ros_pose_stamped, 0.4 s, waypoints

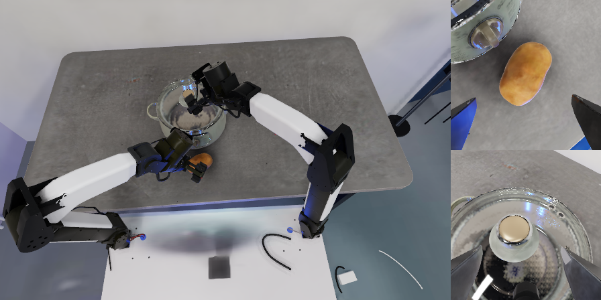R 392 30 222, 59 50 -63, 64 -77 0, 73. L 210 76 105, 38 -26 -89, -58 -82 0, 88. Camera -148 -31 867, 46 -1 -89, -5 -100 -1
right_pose: {position: {x: 0.3918, y: 0.0303, z: 0.2217}, orientation: {x: -0.849, y: -0.308, z: -0.402, w: 0.148}}
right_gripper: {position: 0.0730}
left_pose: {position: {x: 0.2097, y: 0.0758, z: 0.1052}, orientation: {x: 0.926, y: -0.294, z: 0.225, w: 0.070}}
left_gripper: {position: 0.0880}

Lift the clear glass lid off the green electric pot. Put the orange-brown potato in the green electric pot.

right_pose: {position: {x: 0.3977, y: 0.0440, z: 0.2086}, orientation: {x: -0.848, y: -0.313, z: -0.400, w: 0.150}}
right_gripper: {position: 0.0644}
left_pose: {position: {x: 0.2162, y: 0.0721, z: 0.0860}, orientation: {x: 0.881, y: -0.384, z: 0.266, w: 0.076}}
left_gripper: {position: 0.0760}
